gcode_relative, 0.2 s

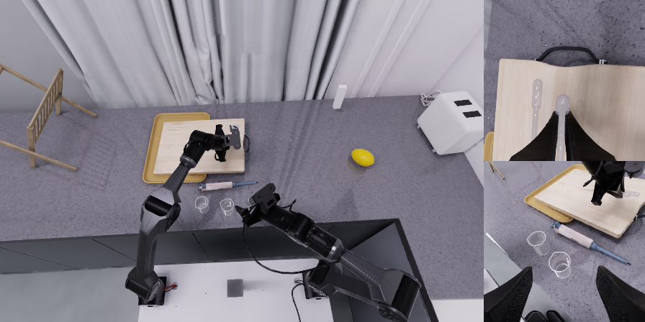R 214 -58 174, 56 61 -55, 65 -74 -16, 69. L 511 5 80, 48 -34 -81, -87 -7 -49, 7. Camera -100 -40 950, 52 -1 -86, -4 -100 -1

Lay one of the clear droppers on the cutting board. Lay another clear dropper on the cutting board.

T1 G91 G1 X-10.4 Y-5.2 Z-9.9 A-1.7 B-2.4 C3.4 S72.1
T2 G91 G1 X-1.9 Y-4.8 Z-9.4 A0.5 B0.4 C-1.6 S1.1
